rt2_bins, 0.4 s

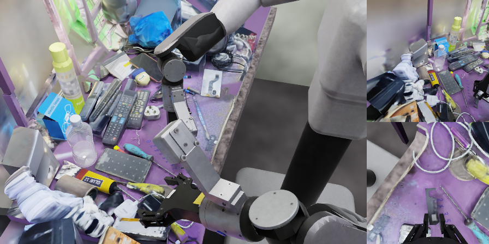R 405 139 46, -12 30 -95, 88 48 4, 19. L 357 428 289, 74 -31 -59, -38 -92 1, 70. Camera 233 707 818, 17 -65 -74, -97 -25 -1

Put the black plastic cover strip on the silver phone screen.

0 129 126 128 127 127 128 231 128 128 128 128 128 128 0
